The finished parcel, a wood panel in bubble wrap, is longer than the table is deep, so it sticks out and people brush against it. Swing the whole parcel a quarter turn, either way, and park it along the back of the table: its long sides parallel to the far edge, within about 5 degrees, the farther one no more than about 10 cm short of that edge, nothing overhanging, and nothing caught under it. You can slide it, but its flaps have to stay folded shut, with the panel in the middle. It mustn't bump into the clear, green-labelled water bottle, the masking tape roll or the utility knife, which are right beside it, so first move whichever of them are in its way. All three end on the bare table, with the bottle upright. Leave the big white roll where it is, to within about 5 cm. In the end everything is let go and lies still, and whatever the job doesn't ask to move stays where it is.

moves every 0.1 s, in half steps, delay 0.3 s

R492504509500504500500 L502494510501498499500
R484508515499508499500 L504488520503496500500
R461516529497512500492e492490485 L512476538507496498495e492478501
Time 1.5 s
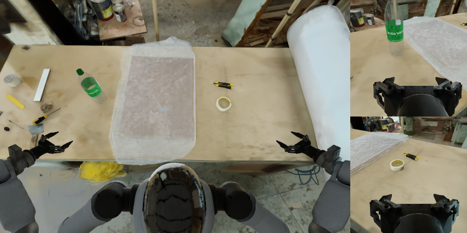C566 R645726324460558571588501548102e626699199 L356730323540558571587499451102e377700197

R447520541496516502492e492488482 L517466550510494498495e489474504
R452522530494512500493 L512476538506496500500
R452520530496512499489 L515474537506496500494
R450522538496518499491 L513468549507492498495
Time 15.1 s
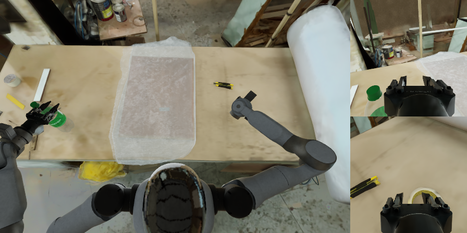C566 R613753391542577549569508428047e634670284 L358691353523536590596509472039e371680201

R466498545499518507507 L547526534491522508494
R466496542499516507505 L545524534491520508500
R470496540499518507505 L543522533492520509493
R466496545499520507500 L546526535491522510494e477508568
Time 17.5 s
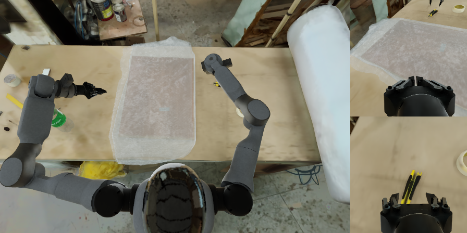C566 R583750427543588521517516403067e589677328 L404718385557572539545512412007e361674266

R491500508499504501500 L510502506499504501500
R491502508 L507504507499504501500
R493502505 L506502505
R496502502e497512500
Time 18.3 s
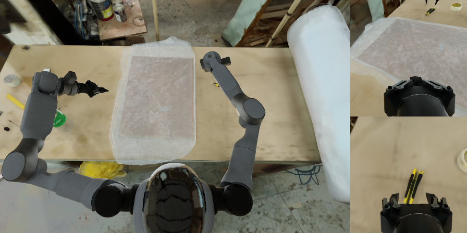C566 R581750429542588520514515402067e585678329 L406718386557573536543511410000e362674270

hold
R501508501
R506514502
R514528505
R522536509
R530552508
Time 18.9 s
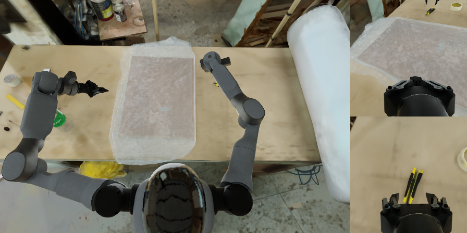C566 R582752429542589520514515402067e585680329 L406719386557573536543511410000e362674270

R533558511
R523540504
R517532505
R518532510
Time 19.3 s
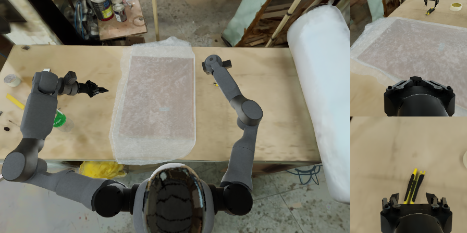C566 R587761431542588520514515402067e584684329 L406719386557573536543511410000e362674270

R516528503
R510516501
R506510505
R503510503501502501460
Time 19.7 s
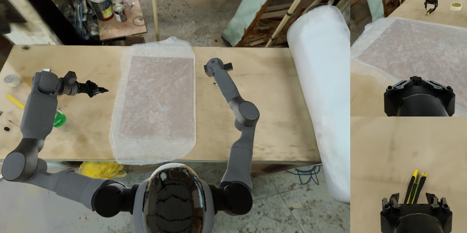C566 R590767432542588519514515402067e583687329 L406719386557573536543511410000e362674270

R500506500501502501460e500512497
R500500500500500500460
R499502499499500501460
R501500499500500500460
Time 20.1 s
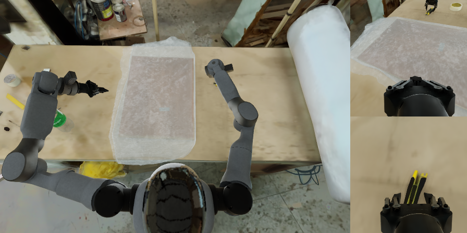C566 R591768432543588520514516402041e582688329 L406719386557573536543511410000e362674270

R501500499500500500460
R501490499
R503478500
R503464503
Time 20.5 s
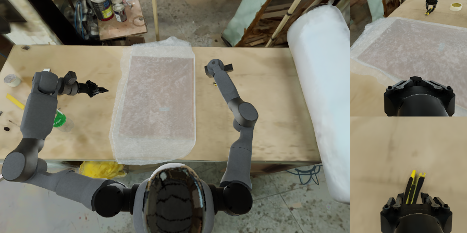C566 R591768432542588520514515402041e582688329 L406719386557573536543511410000e362674270

R502454504
R500468503
R500486503
hold
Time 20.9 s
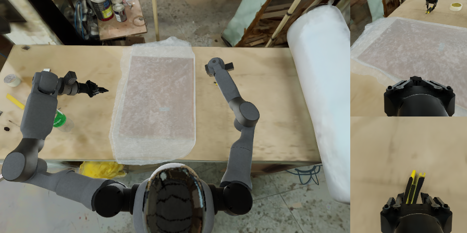C566 R591763432543588519514515402041e583687329 L406719386557573536543511410000e362674270

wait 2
R507498501500496500490
R516498500500492500490
R537498501500484500490
R551498500500476500490
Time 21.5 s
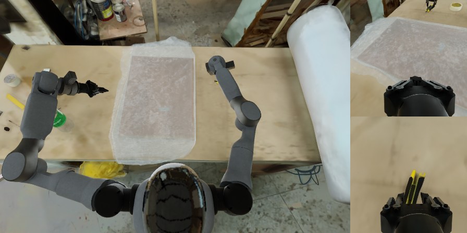C566 R591761432542588520515515402041e586686328 L406719386557573536543511410000e362674270

R566498497501470501490
R572498497501464501490
R551498497501478499490
R551498497501478499490
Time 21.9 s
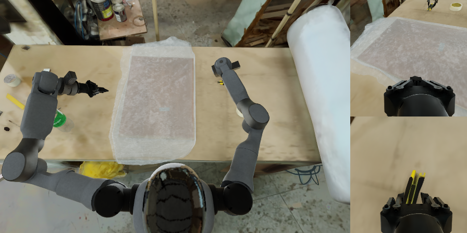C566 R600761432538589527531515406041e595685324 L406719386557573536543511410000e362674270

R552500501500466500490
R561498495500480497490
R559498496501480499490
R551498503500466500490
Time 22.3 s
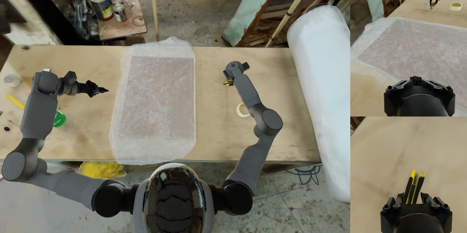C566 R610761432530589534550516415041e606685317 L406719386557573536543511410000e362674270

R561496495500480497490
R559500496501482499490
R552502501500472500490
R568512493499478499490e519476485
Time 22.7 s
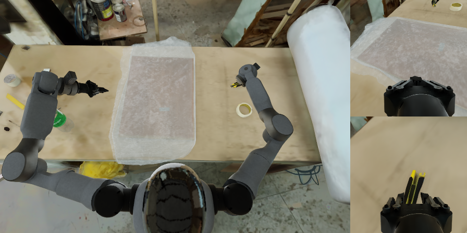C566 R622761431526589538563515424041e614683312 L406719386557573536543511410000e362674270

R555518495501486499490e509476492
R527524497500492497490
R517526496
R506520500
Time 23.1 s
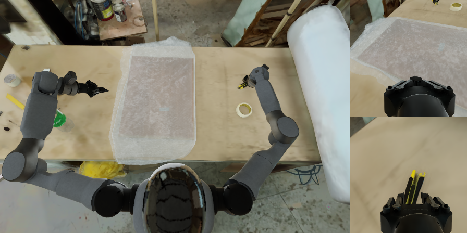C566 R630764431517589543575516436041e617682309 L406719386557573536543511410000e362674270

R499516501
R500506503500500500516e495486506
R500502503500500500516e496484504
R501502501500500497514
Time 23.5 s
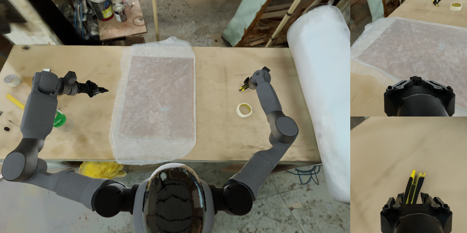C566 R632767431518589543576516436041e617681309 L406719386557573536543511410000e362674270

R499500501501500499505
hold
hold
hold
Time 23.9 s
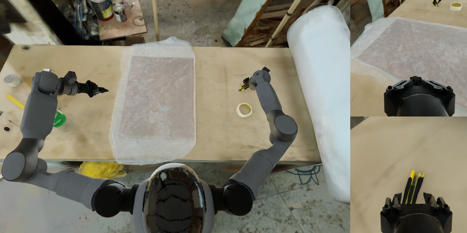C566 R632768431518589543576515437056e616680310 L406719386557573536543511410000e362674270

R503482497500500500508
R500462494500500500508
R495436490500500500506
R489420488
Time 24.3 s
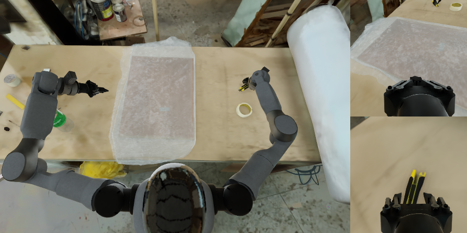C566 R632766430518589543576515436060e618678308 L406719386557573536543511410000e362674270

R491444495
R493478502
R496504499
R497504497
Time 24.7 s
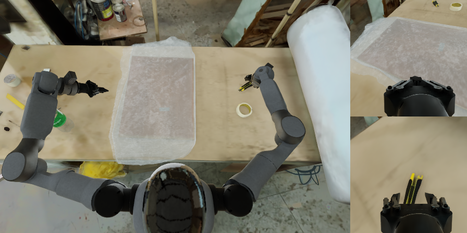C566 R631754429518588543576515436063e620675306 L406719386557573536543511410000e362674270

R497504497
R496502499
hold
hold
Le501470496
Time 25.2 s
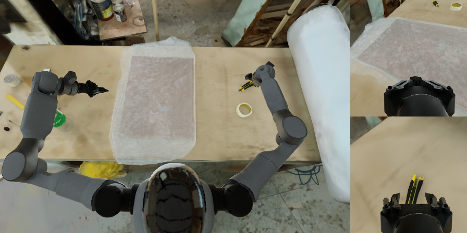C566 R631754429518588543576515437063e620674306 L406719386557573536543511410000e362672270

Le502442494
L494502500e505428494
L494496500e510424495
L500484506e514418496
L504472511507498495500e520408499
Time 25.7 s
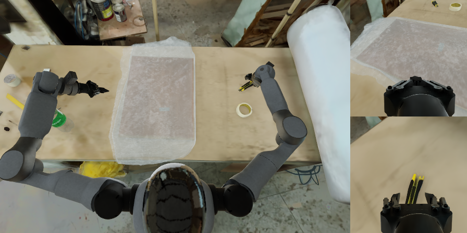C566 R631754429518589543576515437063e620674306 L406721385557575534542509410000e363665270

L502464513508498497500e528396501
L496470510507498498500e537382503
L492472509507496498500e546368506
L486468509507494498500e550368507
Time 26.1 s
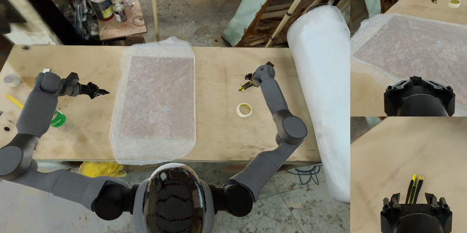C566 R631754429518589543576515437063e620674306 L408722385557575533541509409000e364657271

L481466510507494498500e544382502
L474464509508492499500e538396496
L469462510508490499500
L467462511508490499500
